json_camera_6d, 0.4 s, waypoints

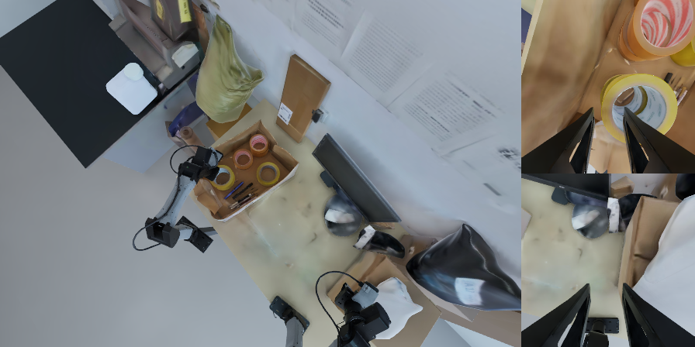R 335 434 856, 28 -20 94, 81 57 -12, 43. L -232 -20 1111, 14 -4 99, 87 49 -10, 41. Camera 1235, 0 -21 -98
{"right": {"position": [0.335, 0.434, 0.856], "rotation": [0.517, -0.794, -0.320, 0.809, 0.575, -0.121], "gripper": 0.043}, "left": {"position": [-0.232, -0.020, 1.111], "rotation": [0.478, -0.872, -0.102, 0.867, 0.487, -0.100], "gripper": 0.041}}

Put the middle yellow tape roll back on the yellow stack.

{"right": {"position": [0.335, 0.433, 0.856], "rotation": [0.517, -0.794, -0.320, 0.809, 0.575, -0.119], "gripper": 0.044}, "left": {"position": [-0.232, -0.011, 1.154], "rotation": [0.481, -0.871, -0.102, 0.865, 0.490, -0.109], "gripper": 0.042}}
